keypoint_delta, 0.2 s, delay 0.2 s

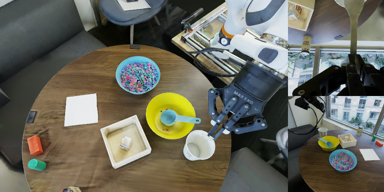R 164 408 122, -44 73 -52, 76 -1 -65, 9. Camera 677, 1 89 46, 100 -1 0

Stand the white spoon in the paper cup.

R497513484505495489493496501
